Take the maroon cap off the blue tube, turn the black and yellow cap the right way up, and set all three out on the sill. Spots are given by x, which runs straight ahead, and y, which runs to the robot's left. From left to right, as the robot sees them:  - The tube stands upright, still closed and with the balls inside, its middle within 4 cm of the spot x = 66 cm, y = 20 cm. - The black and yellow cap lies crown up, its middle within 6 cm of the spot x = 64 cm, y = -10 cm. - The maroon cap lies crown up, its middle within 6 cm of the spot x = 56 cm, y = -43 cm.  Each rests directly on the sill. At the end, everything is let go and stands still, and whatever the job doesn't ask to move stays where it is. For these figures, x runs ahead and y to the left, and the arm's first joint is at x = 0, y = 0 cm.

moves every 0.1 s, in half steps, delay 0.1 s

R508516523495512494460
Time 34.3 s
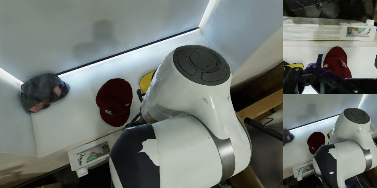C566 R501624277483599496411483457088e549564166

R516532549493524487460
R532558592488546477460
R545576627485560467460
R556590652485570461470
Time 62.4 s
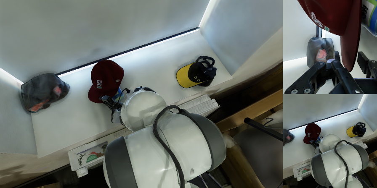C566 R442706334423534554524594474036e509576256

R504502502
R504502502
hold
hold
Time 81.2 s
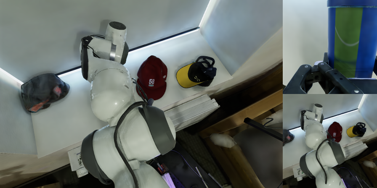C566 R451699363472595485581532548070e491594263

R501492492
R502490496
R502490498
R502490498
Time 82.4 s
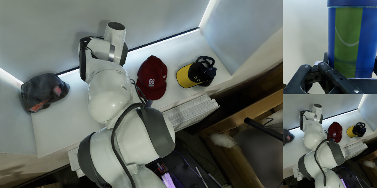C566 R451698361473595485583531546070e490592262

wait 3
R472498482497488512490
R446494461496478526490
R405488426496464547490
R377478398494452565490
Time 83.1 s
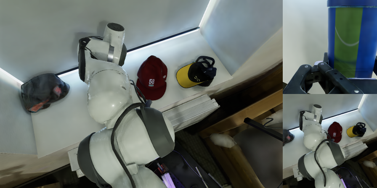C566 R445699358467593482577537552070e490592262

R363468380499446576490
R360460368501444582490
R361454362508446586490
R363452359512448587490
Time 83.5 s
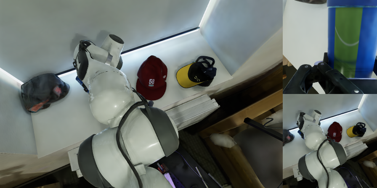C566 R422697341442576470542559569070e492590261

R365450359518454589490
R369448359522458588490
R373448359528464588490
R377448360532468590490
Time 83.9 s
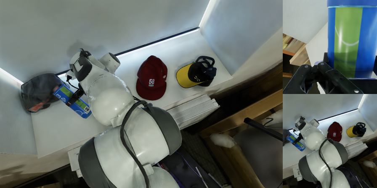C566 R400693320423550461499560580070e493588260

R384448364538476589490
R388448369542482591490
R403458384546492586490
R415466401545500582490
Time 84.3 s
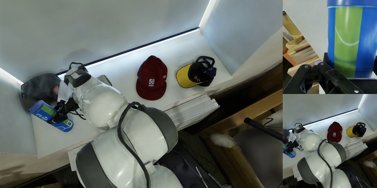C566 R381688297413524458467535588070e491588260

R440480435543508573490
R461490465540514563490
R484510495526514546490
R495524514515510531490
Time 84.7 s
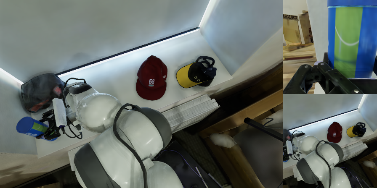C566 R372690285407507463463506593070e490591261

R500524522506508522490
R496518526502506518490
R492502527499506516490
R490498527499504514490
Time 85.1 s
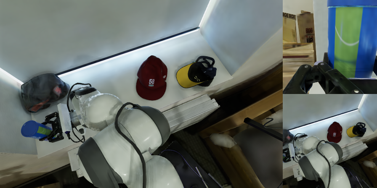C566 R374694285407504464464502593070e490595263

R490498525499504512490
R490498525499504510490
R492498523499504510490
R492498523499504510490
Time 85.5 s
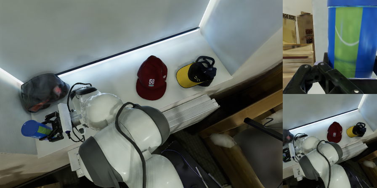C566 R373694286407504464464501593070e490596264

R494498521499504510490
R495498516499504508490
R497496510
R498498504
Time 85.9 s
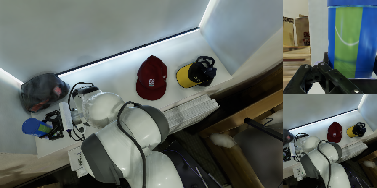C566 R373694288406499466466500594070e490598265

hold
R500498496
R500498496
R500498496
R500498496
R500498496
R500498496
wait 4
R502500498502500498517
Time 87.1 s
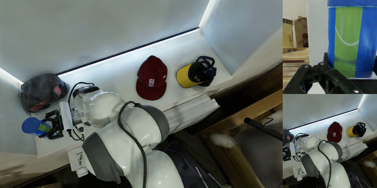C566 R372694288406499466466500594070e490599266

R502500498502500498517
R502500498502500498517
R502500500502500498513
R504502498
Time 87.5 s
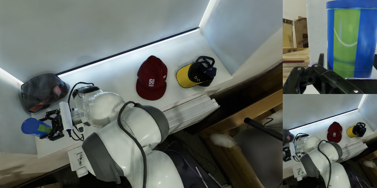C566 R372693288406498466466500594087e490599266

R504504498
R504506498
R504504500
hold
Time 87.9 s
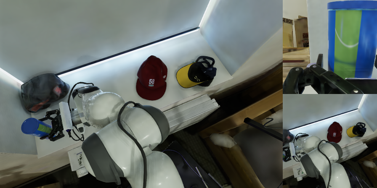C566 R372694288406499466466500594087e490598265

hold
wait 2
R521502508
R542502516
R585496531
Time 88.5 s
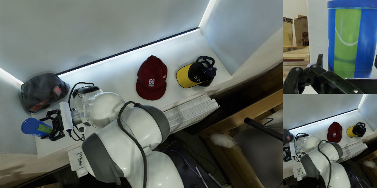C566 R373694289406500466466500594087e491597265

R622488541
R659478546508488497500
R681470548515480493500
R690470537534460475500
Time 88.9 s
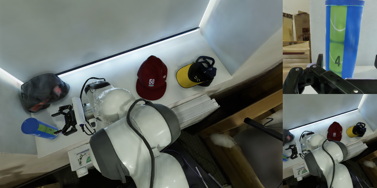C566 R393695298407505465465496593087e498593265

R691472527547444460500
R688478516556432447500
R682484512557428441500
R678494512555426437500
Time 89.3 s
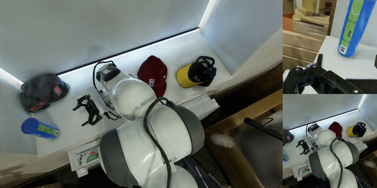C566 R424693303425538446437482575087e504583260

R678506512552424435500
R680514516550422433460
R681520524548420433460
R682524532544418434460
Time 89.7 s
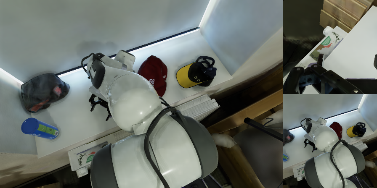C566 R449693305461570440411489545081e503575252

R682526540540416434461
R683526546534412435470
R683526548528410433480
R683524550522410432489
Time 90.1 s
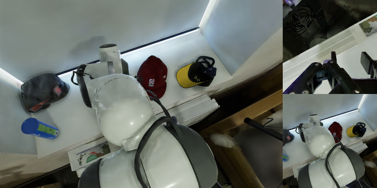C566 R480695312519587454402521499037e500571247

R681522554518410430500
R680520558514408429500
R678520563510408427500
R675520567506408427500
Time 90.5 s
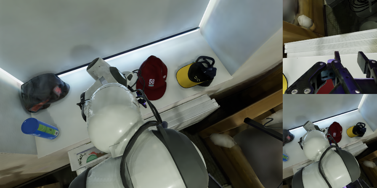C566 R504697319561576478422552465036e496571245

R671524573504410427500
R668528580504410429500
R664530582504408431500
R654534585501406438500
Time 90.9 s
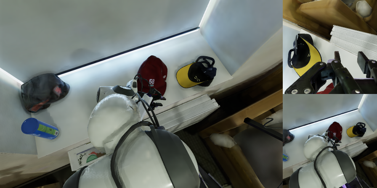C566 R535698330587544521476576439036e493573246

R640534584499408444500
R592530564499434462500
R572530564495436470500
R557528573494432472500
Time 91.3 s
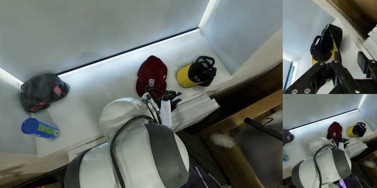C566 R555701338581525553519575436036e491579251

R549528572494434478500
R546532562492442483500
R524532546495462490500
R507526536498478496500
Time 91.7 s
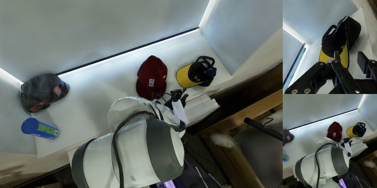C566 R562702344567520572542570442036e491582255

R494522529500486498500
R489516529500490500500
R491516529502490500500
R491514529502492500500
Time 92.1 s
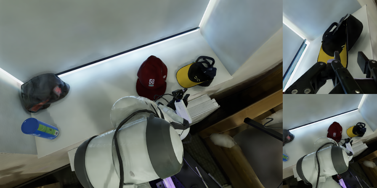C566 R563703345563520575545569443036e491584256

R494514525502494500500
R498512518
R499510510
R500506504
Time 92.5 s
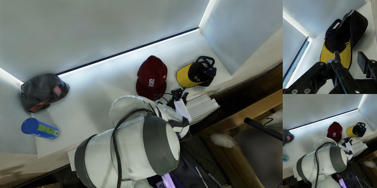C566 R562705348561519577547569445036e490586257

hold
hold
R502496500
R500496498
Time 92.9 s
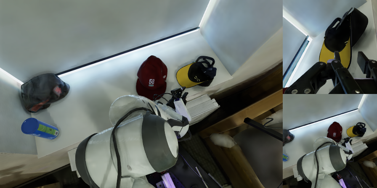C566 R562706348561519577547569445036e490587258

R500496498
R498496498
R498494498
R498494498
R498494498
R498494498
R513508511500496500500
R530524523498494500500
R546532542
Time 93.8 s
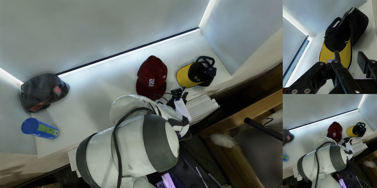C566 R563706349560520578548569446036e491588259

R557540557
R553544560
R543548558
R528544546
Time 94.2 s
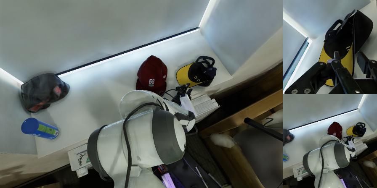C566 R571707356560519578548569446036e495591263

R517540537
R508536523
R503530514
R501528508e501522512
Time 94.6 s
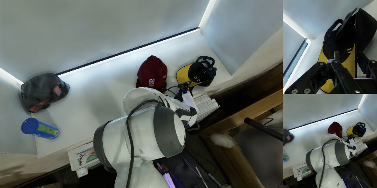C566 R573709360559519578549569447036e496595266

R501526506
R502524504
R504520504
R502518504
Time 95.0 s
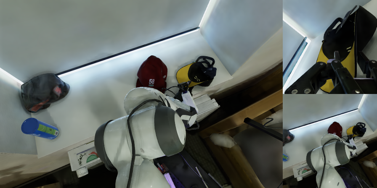C566 R573710360559519578548569446036e496596267

R500514504
R500508502
hold
hold
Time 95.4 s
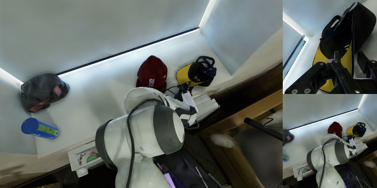C566 R573713361559520578548569446036e496597268

hold
hold
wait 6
R500496500500500500464
R498498498500500500464
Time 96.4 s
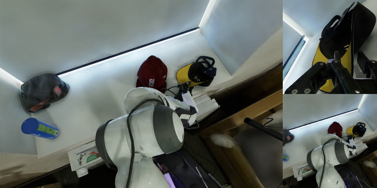C566 R574713361559520578548569446035e496598268

R498498498500500500466
R498498498500500500476
R498498498500500500485
R498498498500500500493
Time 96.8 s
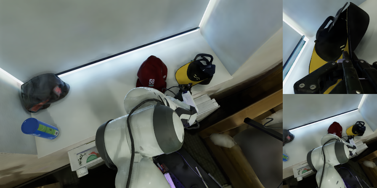C566 R574712361559520578548569446005e496597268

R498500498500500500495
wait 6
R500480498
R500460498
R501422492
R505390486
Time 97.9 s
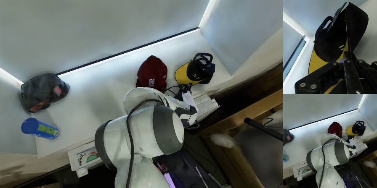C566 R573710361559520578548569446003e496594266

R508374477
R509370471
R508406473
R504440480
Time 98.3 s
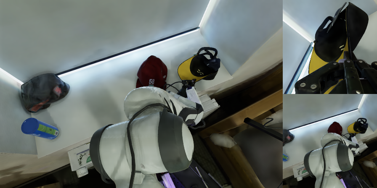C566 R574695359559520579548570447003e497585260

R501470486
R499486494
R500492500497500494497
R500490504499500494497
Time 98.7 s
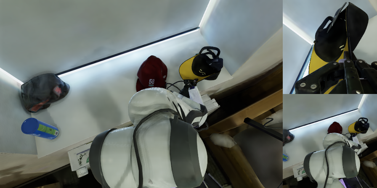C566 R574691357559521578547570446003e500579256

R503490506
R505490506
R504490504e510494499
R504492504e508496499
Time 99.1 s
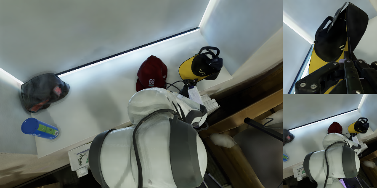C566 R574691357559521578548569446003e500579255

R504494504
R504498502
hold
hold
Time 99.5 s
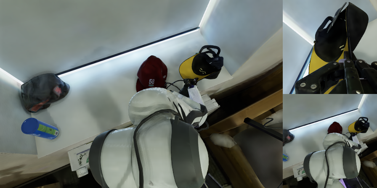C566 R575689357559520578548569446003e500579255

hold
hold
hold
hold
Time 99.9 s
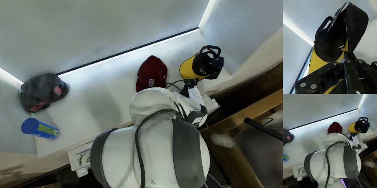C566 R575690357559520578548569446003e500579256

hold
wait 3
R475488488497504486497
R450476478496508472497
R404458458490512451497
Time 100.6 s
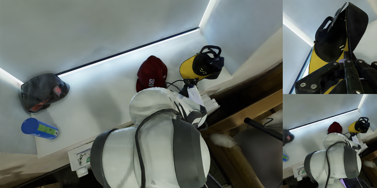C566 R574689357562518577549567445003e499578255

R366444442484514435497
R345436425475514424497
R338432418467514419497
R340434418458510415497
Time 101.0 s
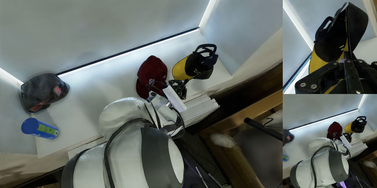C566 R552681349572501569564539433003e486578246

R344436421452508416497
R343446430448502416497e456486430
R340452436446498416497
R336462442446492416497
